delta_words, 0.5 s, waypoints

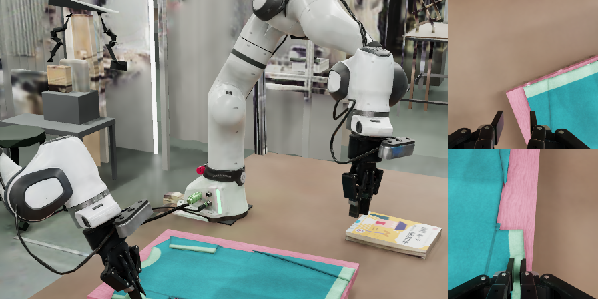R -177 661 1127, 43 89 -15, -27 -3 -96, 12. L 299 545 1288, -7 99 -15, -67 -16 -73, 37. Camera 776, 0 30 95, 100 0 0

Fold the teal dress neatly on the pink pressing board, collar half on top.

R right 1 up 22 away 6 tipnear 25 tipleft 10 close 11 L right 0 open 1
